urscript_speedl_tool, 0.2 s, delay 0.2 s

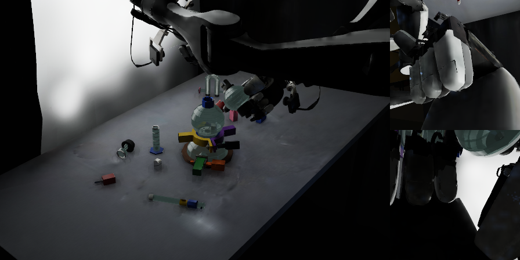R 104 551 1070, -82 -35 -44, 53 -77 -36, 62, tips 42 117 70, 45 30 77, 27 74 5, 40 74 -9, 51 73 -27. L 49 486 1107, 79 37 -49, 40 29 87, 33, tips 35 -102 70, 35 -44 71, 12 -75 5, 24 -76 -10, 38 -77 -26. Camera 737, 0 51 86, 100 0 0

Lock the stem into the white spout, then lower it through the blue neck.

speedl(in_tool([0.000, 0.000, 0.000, 0.00, 0.00, 0.00]), a=5) # right
rq_move(208) # right
set_thumb([0.000, 0.000, 0.000]) # right
set_index([0.000, 0.000, 0.000]) # right
set_middle([0.000, 0.000, 0.000]) # right
set_ring([0.000, 0.000, 0.000]) # right
set_little([0.000, 0.000, 0.000]) # right
speedl(in_tool([0.094, -0.097, -0.016, -0.02, 0.34, 0.05]), a=5) # left
rq_move(149) # left
set_thumb([0.000, 0.000, 0.000]) # left
set_index([0.000, 0.000, 0.000]) # left
set_middle([0.000, 0.000, 0.000]) # left
set_ring([0.000, 0.000, 0.000]) # left
set_little([0.000, 0.000, 0.000]) # left
